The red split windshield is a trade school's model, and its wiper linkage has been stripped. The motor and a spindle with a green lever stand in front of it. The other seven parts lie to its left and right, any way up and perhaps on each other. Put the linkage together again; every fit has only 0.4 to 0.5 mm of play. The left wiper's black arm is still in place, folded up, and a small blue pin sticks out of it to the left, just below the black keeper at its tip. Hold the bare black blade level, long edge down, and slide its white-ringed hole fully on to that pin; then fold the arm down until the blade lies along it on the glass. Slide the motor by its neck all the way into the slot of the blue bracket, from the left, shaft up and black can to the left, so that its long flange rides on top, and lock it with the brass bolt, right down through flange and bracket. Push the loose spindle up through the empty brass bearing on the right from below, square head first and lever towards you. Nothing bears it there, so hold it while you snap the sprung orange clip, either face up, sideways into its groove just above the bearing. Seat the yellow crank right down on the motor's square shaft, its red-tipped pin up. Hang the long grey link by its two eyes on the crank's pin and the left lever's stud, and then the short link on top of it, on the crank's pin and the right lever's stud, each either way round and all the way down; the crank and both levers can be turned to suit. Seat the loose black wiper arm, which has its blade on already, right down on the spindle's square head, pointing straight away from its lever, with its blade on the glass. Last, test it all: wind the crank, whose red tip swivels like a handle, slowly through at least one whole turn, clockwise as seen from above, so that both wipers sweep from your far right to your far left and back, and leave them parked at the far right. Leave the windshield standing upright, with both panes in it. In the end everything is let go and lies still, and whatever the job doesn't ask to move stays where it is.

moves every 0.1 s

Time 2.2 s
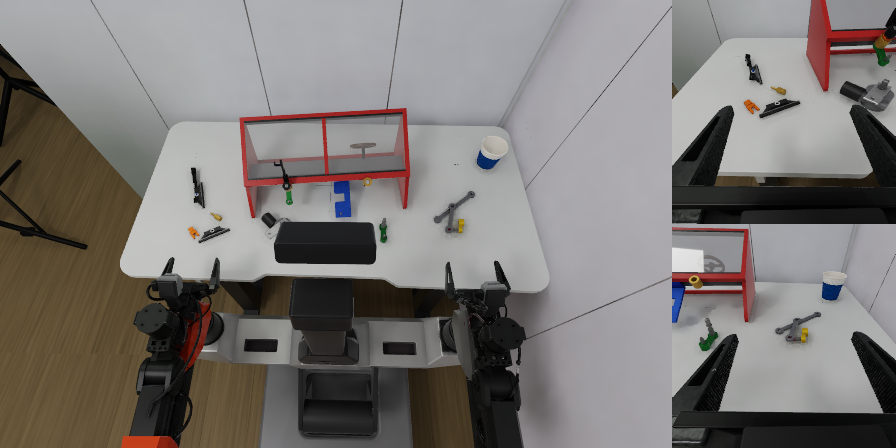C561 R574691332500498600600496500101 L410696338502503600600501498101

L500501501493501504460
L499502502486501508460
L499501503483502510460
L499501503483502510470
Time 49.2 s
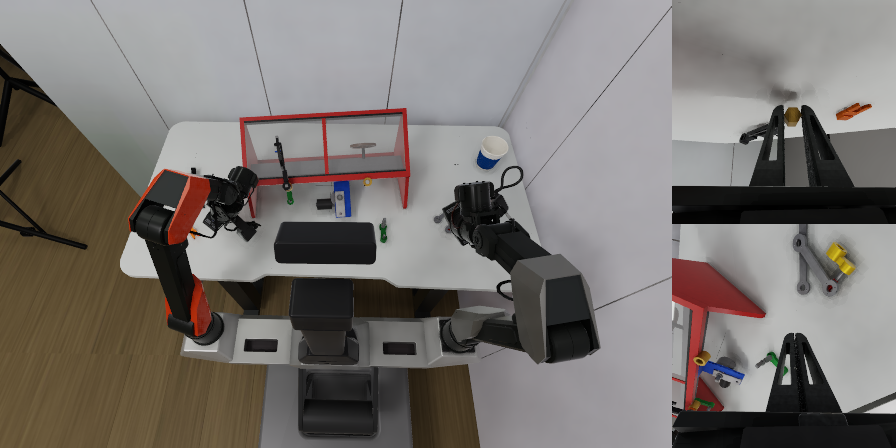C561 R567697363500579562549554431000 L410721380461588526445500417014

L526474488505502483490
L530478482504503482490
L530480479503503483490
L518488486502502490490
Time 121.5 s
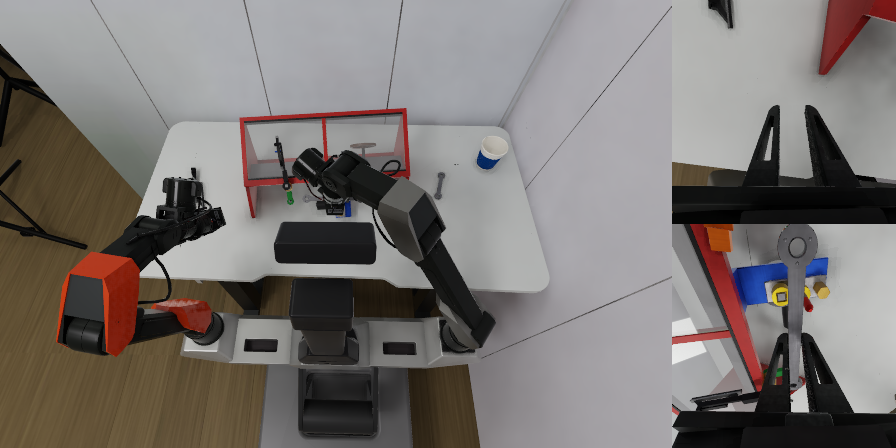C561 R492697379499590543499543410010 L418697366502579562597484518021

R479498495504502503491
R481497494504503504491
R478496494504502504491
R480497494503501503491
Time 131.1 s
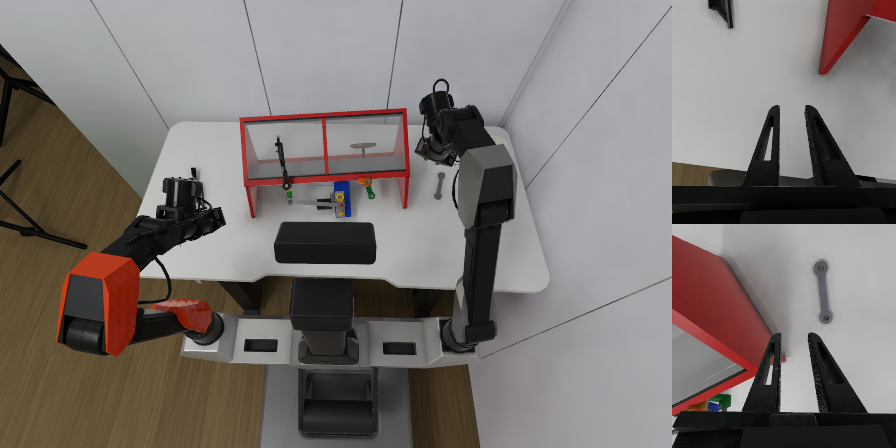C561 R561693406510592538590507457023 L418697366502579562597484518021

R529523510494494496500
R522530507494494498500
R516535504494495499500
R512535501493496499500
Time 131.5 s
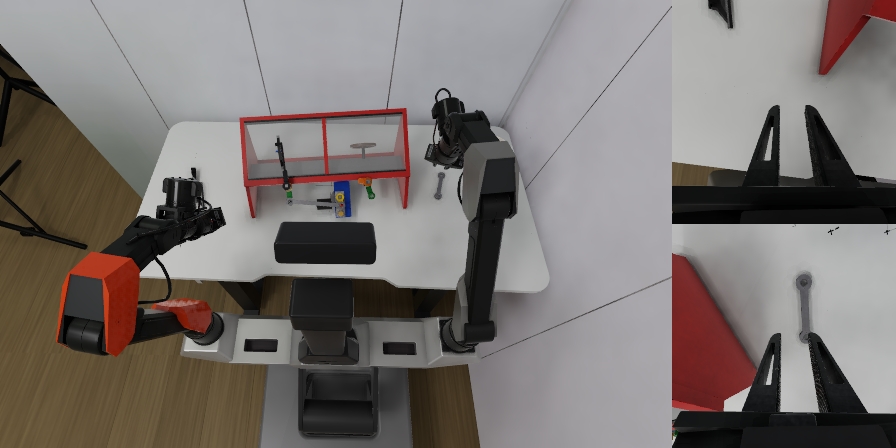C561 R570704409511594531594500466023 L418697366502579562597484518021

R508524500495497499500
R505520499497498500500
R503519498497498501500
R504518497497498501500
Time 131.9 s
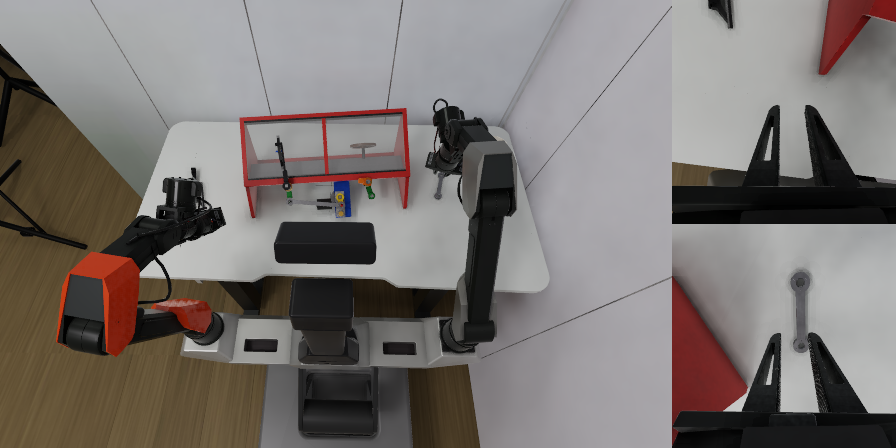C561 R572711409510596527595499469023 L418697366502579562597484518021

R504515498498498501500
R503514498
R502511499498499500500
R502510498
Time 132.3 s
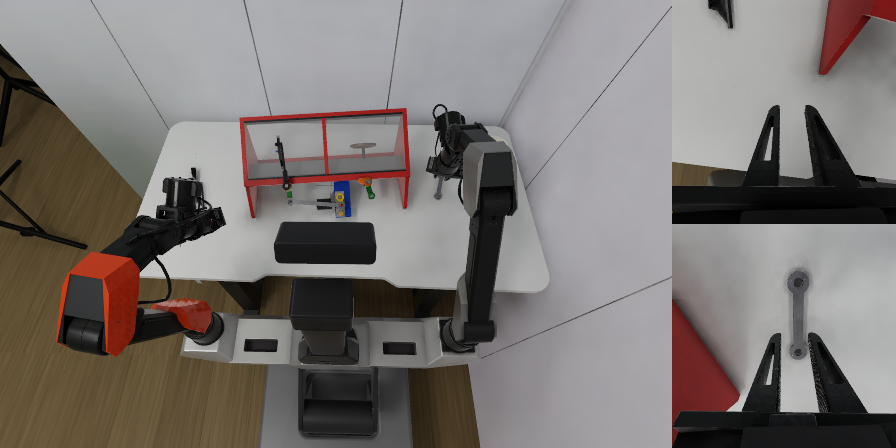C561 R573716408509596526596499471023 L418697366502579562597484518021

R502510499498499500500
R502509499
R502509499498499501500
R501506499
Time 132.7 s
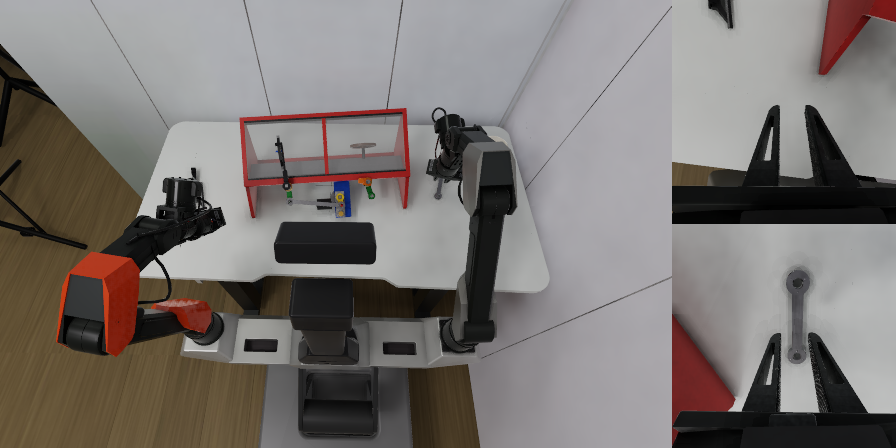C561 R573718408509597524596498472023 L418697366502579562597484518021

R501504499
hold
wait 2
R501506501
R502510502
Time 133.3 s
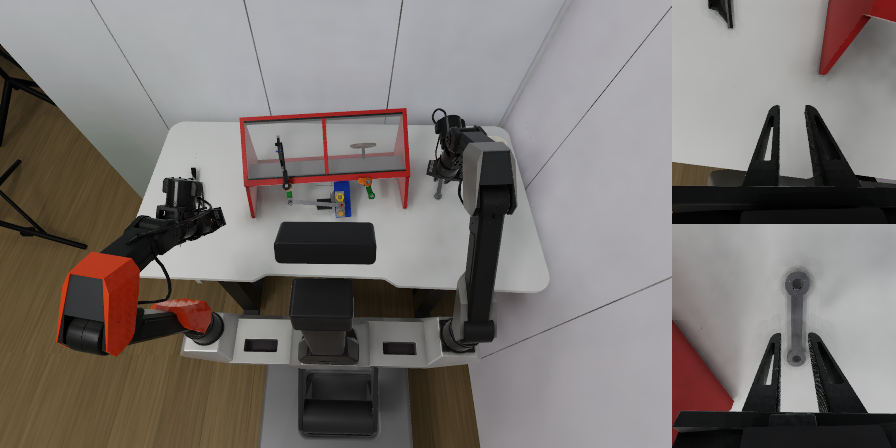C561 R574720408508597524596499473023 L418697366502579562597484518021

R503512502
R502510501
R501506501
R501506501
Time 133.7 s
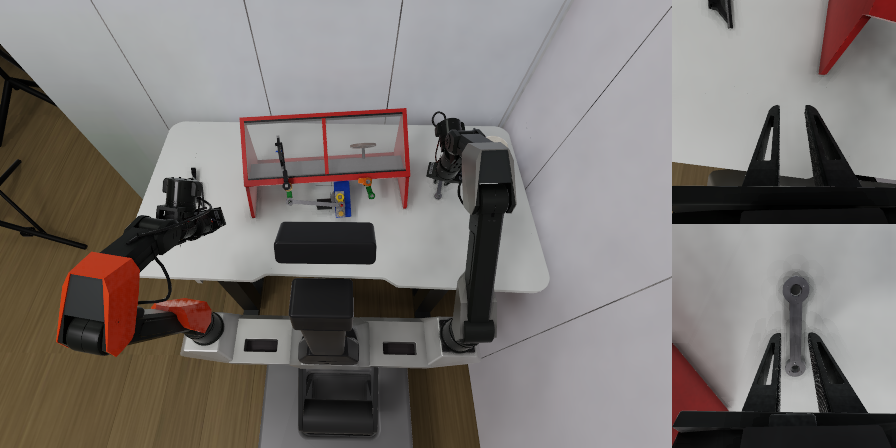C561 R574723409508597524596499472023 L418697366502579562597484518021

R501508502
R501509502
R501507501
R500504500
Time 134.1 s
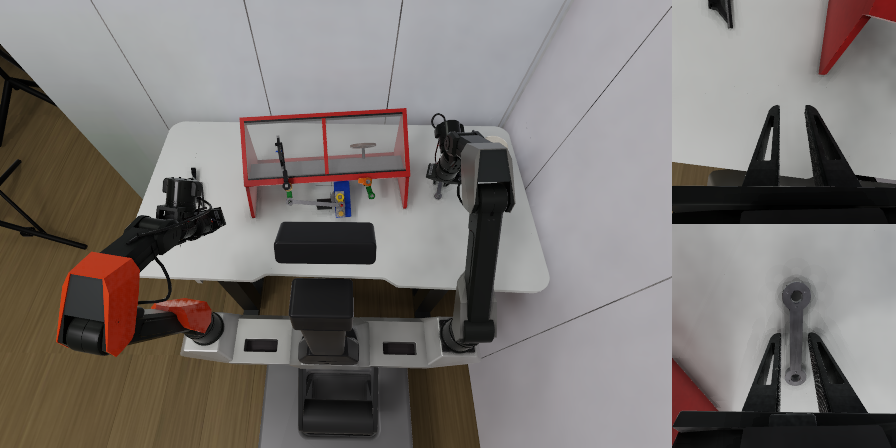C561 R575725410508597524596499472023 L418697366502579562597484518021

hold
hold
hold
R500501499500499500477
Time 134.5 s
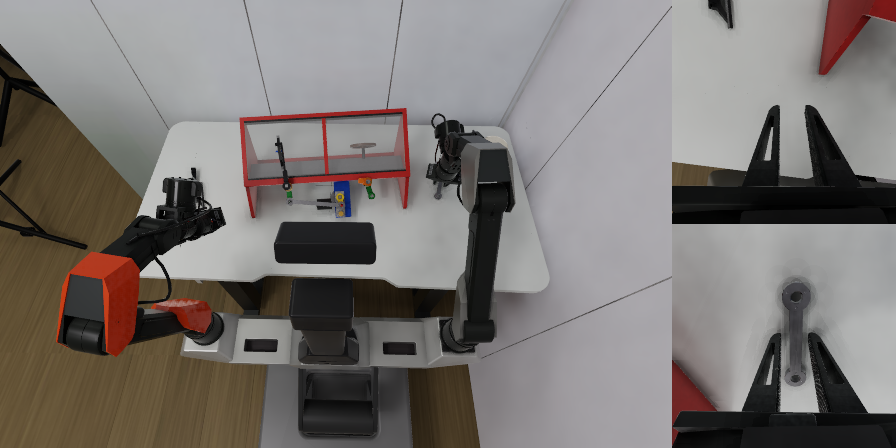C561 R575726410508597524596499473017 L418697366502579562597484518021

R500501499500499500477
R500501499500500500490
R500501499500500500491
R500500499500500500491
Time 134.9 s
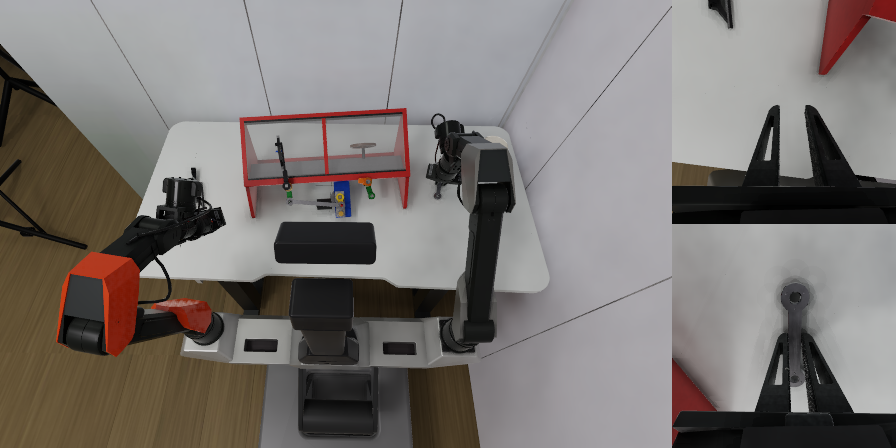C561 R575726410508597524596499473010 L418697366502579562597484518021

R500501499499500500491
hold
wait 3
R499490500500501500491 L494505513502500504517
R498479499 L488510526503499508517
